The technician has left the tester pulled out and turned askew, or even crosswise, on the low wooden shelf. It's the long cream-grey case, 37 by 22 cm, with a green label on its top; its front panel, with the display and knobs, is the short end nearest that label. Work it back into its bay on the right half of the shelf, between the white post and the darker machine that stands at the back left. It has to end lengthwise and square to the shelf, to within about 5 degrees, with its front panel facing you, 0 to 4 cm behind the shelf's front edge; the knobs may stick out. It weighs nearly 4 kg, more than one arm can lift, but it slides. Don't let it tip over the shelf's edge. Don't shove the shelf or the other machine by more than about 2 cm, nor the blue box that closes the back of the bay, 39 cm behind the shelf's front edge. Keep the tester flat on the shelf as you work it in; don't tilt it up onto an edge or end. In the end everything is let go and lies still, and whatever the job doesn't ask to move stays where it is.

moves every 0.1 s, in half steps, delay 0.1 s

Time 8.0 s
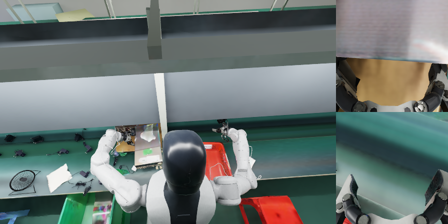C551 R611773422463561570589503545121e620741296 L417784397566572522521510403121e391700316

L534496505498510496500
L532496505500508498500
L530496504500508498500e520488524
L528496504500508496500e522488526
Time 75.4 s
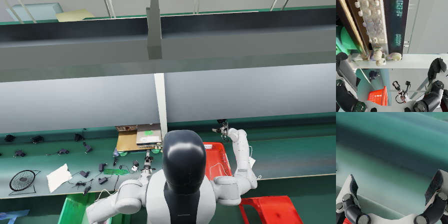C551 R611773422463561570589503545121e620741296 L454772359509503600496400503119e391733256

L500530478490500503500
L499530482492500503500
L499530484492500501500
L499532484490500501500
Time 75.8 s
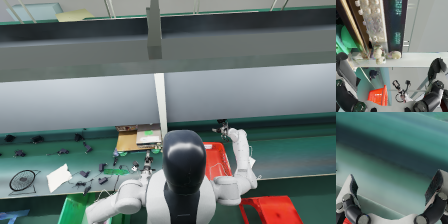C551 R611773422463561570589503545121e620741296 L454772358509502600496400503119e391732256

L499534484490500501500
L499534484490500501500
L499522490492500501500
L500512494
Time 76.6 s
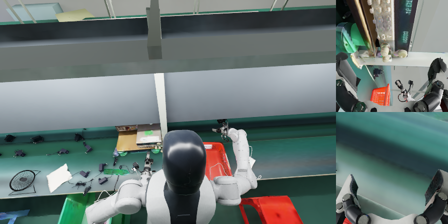C551 R611773422463561570589503545121e620741296 L454776356509507599497400507119e391732255

hold
hold
hold
hold
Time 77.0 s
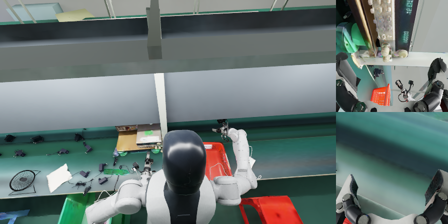C551 R611773422463561570589503545121e620741296 L454776356509507599497400508119e391732255

hold
hold
hold
hold
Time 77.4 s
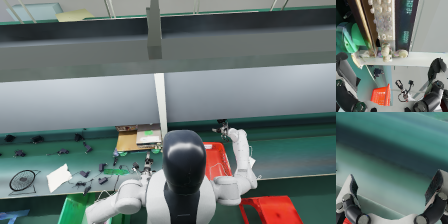C551 R611773422463561570589503545121e620741296 L454776356509507599497400508119e391732255

hold
hold
hold
hold
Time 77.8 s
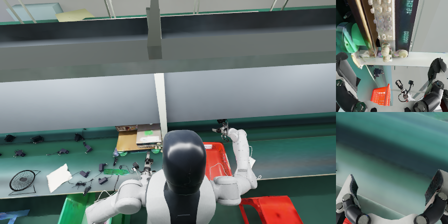C551 R611773422463561570589503545121e620741296 L454776356509507599497400508119e391732255

done
